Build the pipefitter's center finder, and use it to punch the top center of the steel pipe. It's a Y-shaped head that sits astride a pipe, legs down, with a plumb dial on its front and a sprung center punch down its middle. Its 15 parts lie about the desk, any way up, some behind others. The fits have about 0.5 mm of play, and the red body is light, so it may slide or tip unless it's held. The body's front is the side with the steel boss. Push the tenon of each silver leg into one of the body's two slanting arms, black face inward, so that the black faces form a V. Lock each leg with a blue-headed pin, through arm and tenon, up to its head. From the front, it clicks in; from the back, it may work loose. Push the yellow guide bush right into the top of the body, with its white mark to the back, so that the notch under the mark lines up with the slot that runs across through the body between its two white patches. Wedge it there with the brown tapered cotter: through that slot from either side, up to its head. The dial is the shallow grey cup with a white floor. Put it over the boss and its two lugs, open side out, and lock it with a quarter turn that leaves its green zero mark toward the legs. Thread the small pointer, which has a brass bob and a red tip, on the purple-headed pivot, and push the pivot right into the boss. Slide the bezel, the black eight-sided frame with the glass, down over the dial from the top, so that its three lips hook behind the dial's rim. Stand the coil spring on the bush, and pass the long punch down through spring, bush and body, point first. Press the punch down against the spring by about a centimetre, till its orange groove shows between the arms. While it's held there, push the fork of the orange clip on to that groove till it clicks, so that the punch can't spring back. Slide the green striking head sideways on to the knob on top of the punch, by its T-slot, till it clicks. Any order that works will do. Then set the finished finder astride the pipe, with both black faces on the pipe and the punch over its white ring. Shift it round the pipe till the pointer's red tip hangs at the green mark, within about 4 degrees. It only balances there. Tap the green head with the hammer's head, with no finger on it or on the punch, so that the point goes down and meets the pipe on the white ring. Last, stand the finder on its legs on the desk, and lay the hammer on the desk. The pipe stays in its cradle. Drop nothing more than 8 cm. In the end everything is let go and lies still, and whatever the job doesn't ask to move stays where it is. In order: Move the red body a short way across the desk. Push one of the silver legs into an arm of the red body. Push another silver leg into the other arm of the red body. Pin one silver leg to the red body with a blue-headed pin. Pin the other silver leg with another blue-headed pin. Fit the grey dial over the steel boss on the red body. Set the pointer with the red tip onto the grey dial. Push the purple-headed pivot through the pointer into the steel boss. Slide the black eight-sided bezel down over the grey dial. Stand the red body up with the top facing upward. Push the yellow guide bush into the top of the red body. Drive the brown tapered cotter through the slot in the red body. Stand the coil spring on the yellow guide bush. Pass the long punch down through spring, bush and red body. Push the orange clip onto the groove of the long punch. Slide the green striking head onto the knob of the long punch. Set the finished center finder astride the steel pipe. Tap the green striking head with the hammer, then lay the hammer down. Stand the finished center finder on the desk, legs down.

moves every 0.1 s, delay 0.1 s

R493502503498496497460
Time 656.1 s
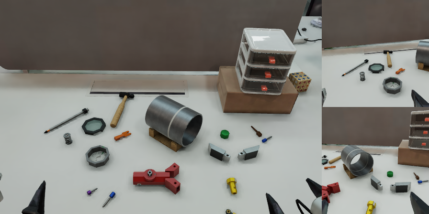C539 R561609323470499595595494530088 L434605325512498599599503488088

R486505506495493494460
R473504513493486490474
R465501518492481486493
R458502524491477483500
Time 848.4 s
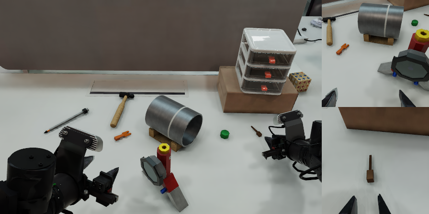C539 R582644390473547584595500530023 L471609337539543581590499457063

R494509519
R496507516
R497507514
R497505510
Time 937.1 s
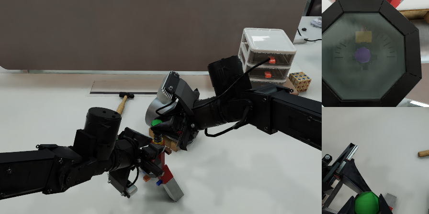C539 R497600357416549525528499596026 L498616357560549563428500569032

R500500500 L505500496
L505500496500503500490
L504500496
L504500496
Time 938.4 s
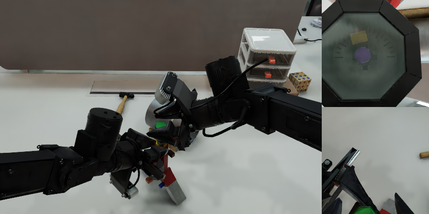C539 R496600357416549525528499596056 L500616355564549559432500573032

R502500501 L492500508500494501490
L494500506500495500490
L496500504500497500524
L497500503501498501524
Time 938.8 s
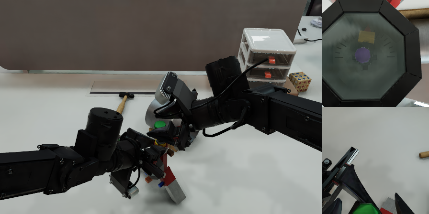C539 R496600357416549525528499596057 L499616356562550561430501571033

L497501502500499501520
L500503498
L501503497
L501503497
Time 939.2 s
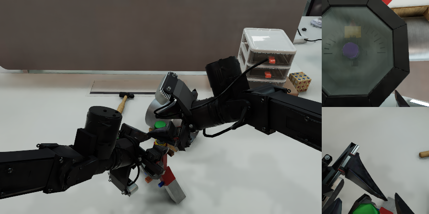C539 R496600357416549525528499596057 L498615357560549563428500569055

L501503497
R500496500 L499500496
R500492499 L497498495
R500484499 L492494490
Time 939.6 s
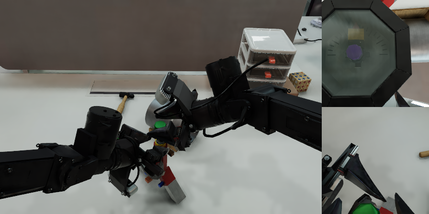C539 R496600357416549525528499596057 L498615356560550562428500570055

R500478499 L488492487
R508478500500496499500 L483488484502502502500
R516481500500491497500 L480487482504503504500
R522500498499486497500 L483489487510509512500
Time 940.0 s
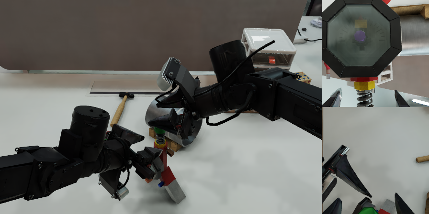C539 R498591358416549524526498596057 L493610351561549563429498570055

R522519494498483498500 L487492493515514519500
R519538494498483499500 L489494497520518524500
R517545495500484500500 L491492499523520526500
R512541495501487501491 L492493501524521528500
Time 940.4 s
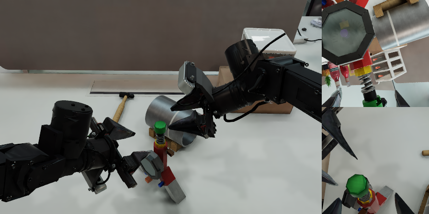C539 R507599359414551509510498600057 L488606349560551561446469578055

R507533494500490501491 L492495502525522529500
R500515494500494502495 L491497501525523528500
R496504493500496502500 L491497501525523528500
R496499495500497502500 L492497501526524528500
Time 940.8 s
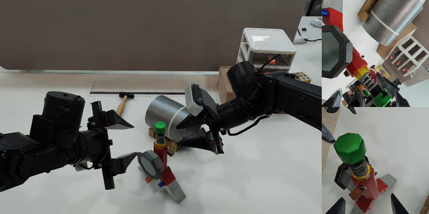C539 R510610358414552502501498600049 L485604350559554560485434574055

R496498496499497502500 L492498501526524528500
R497498496 L491499501526524528500
R498499496 L491499502526524528500
R498500497 L491500502525525528500
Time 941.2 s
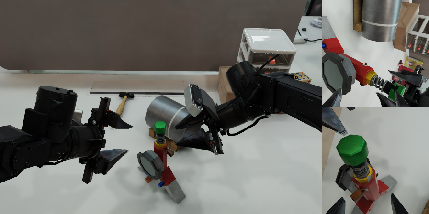C539 R510609358414551501500497600049 L482603351559556559530417548055

R498500497 L491502501525525528500
R498500498 L491504501525525527500
R499499498 L491505501525525527500
L491506501525526527500
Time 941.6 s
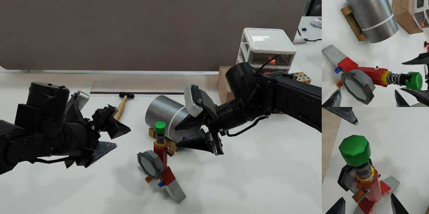C539 R510609357413550499498498600049 L479603351558557558566425508055

L491507501525526527500
L491509501525526527500
L491510501524526527500
L490512501524526527500
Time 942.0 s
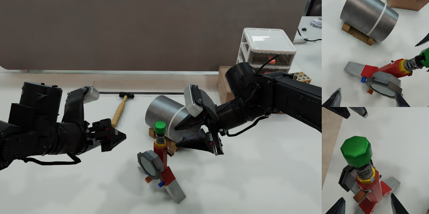C539 R509609357413550499498499600049 L475605352557559557582455464055

L490512500524526526500
L493511500519522521500
L495508501515517516500
L499505499508511509500
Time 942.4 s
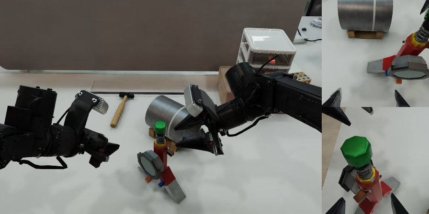C539 R509609357413550499498499600049 L472609352556561556575492434055

L502503498504506504500
L502502498
L501502499
L501502499
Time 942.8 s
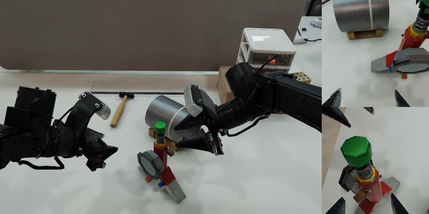C539 R509609357413550499498499600049 L471609352557561556570499429055

L501502499
L501502499
hold
hold
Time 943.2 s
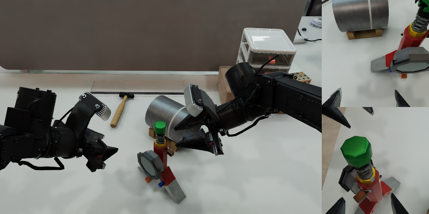C539 R509609357413550499498499600049 L471610352557561555570500429055

R492505499500502500500
R485510497499504500500
R482512498500504500500
R484510502501504499500
R487508504501504499500
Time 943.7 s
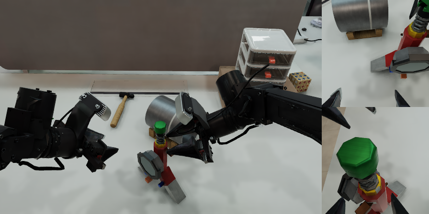C539 R504613355413549500500500600049 L471610352557561555570500428055

R488507504
R492506503
R494506503
R499505504
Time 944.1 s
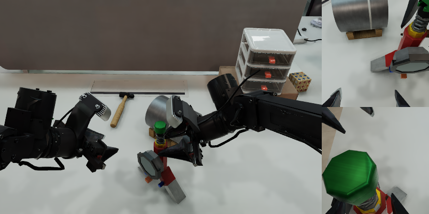C539 R499615355413549501501499600049 L471610352557561555570499428055

R503503505
R504502505
R502502503
R502502502501502499460
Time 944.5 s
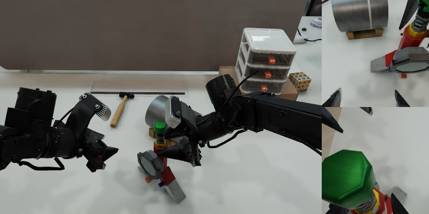C539 R499616355413549501502500600049 L471610352557561555570499428055

R501502502501502499460
R502501503501501499465
R502500503501501499469
R501501502500501499469
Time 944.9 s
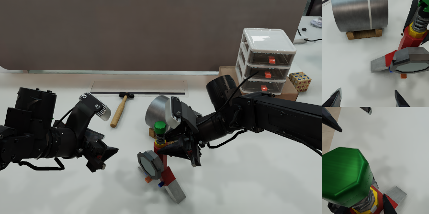C539 R499616355413549502502500600032 L471610352557561555570499428055

R501501502500501499469
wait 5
R501497501 L500493507501496499478
R501493501 L500485513503493498478
R501481503501503500490 L499471524506487496489
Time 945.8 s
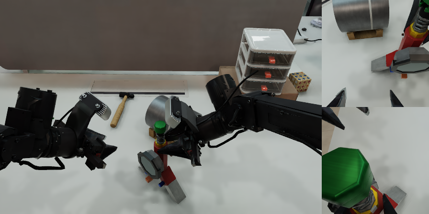C539 R500616356414551502503500600032 L471609353556560557571500430040

R501469504501504501490 L499462531508483494500
R502455508501509503490 L498458534509481493500
R500443510502511506490 L497457533509480493500
R498436514503515507490 L497464526507483493500
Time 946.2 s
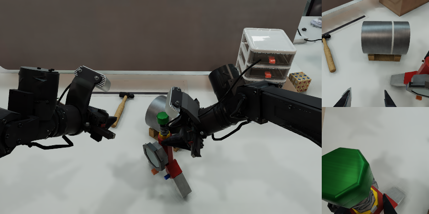C539 R502610360418557512516501599032 L472596364547551572583501445034

R498435516503518508490 L498472520505487494500
R501438521502523507490 L497485512503492497500
R501439525503525507490 L495493506502495498500
R504445529504529507490 L496496503501497499500
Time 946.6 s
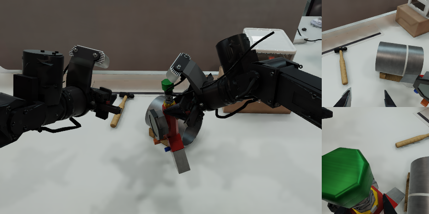C539 R505594369426557537545500590032 L471588370540544581590500456034

R506451531504531507490 L498497502
R508460534505533507490 L498497501
R509466536506533507490 L497497501
R508479536506533507490 L497497501
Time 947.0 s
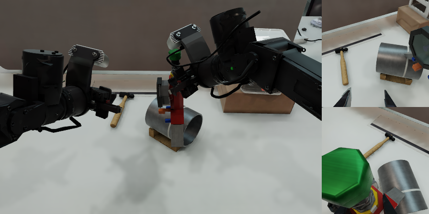C539 R509584381449557565578498563032 L471588370539543581590500456034

R508485536506533507490 L499498501
R507492533507530507490 L499498500
R507495530508528507490 L499498500
R504498524509521506490 L500498500
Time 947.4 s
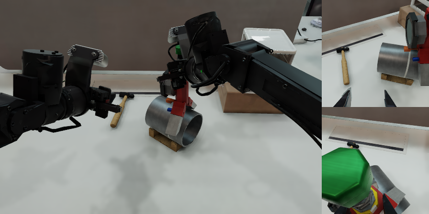C539 R514588392480557580596497526032 L471588370538543581591500457034

R501500519509516506490 L500498500
R499493512509509507490
R500488509508504506490
R497483506507501506490
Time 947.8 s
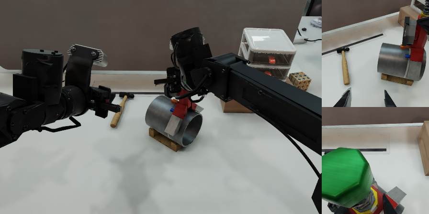C539 R516595397496555583600496508032 L471587370538543582591500458034

R495482504507500505490
R495482504507500505490
R496482504507500505490
R496482503506500505490
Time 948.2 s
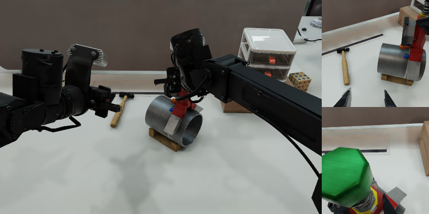C539 R516595398496554584600497507032 L471587370538543582591500458034

R496482503506500504490
R497483503506499504490
R498485502505499503490
R498489501503500502490
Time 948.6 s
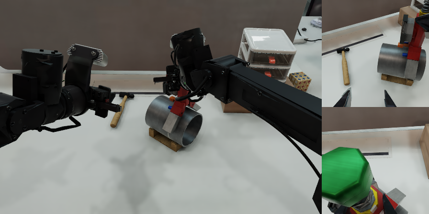C539 R515593398494552585600499507032 L471587370538543582591500458034

R499494500
R501497500
R501498500
hold
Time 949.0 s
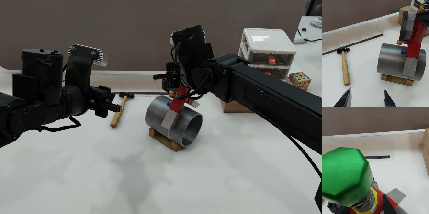C539 R515592399494550586600500507032 L471587370538543582591500458034

R498501500
R496503500500499499490
R495504500
R496505500
R497505500
R498507501
R499509500
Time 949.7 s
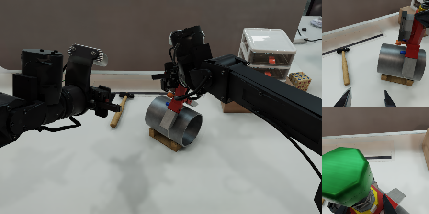C539 R514592398493550586600500508032 L471587370538543582591500458034

R499509500
R499509500
R499506501
R499506501
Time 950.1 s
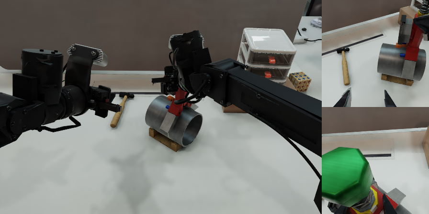C539 R514594398493550586600500508032 L471587370538543582591500458034

R499506500
R499508500
R499508500
R499509499
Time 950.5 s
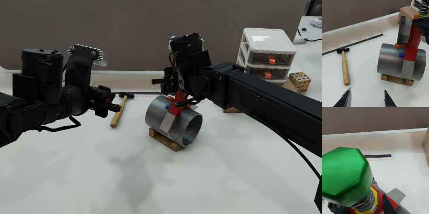C539 R514595399493549587600500508032 L471587370538543582591500458034

R499509499
R499508499
R500508499
R500508499
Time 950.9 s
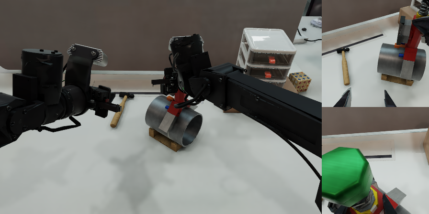C539 R514595399493549587600501508032 L471587370538543582591500458034

R499508499
R499508499
R500507499
R500507499
R500506499
R500506499
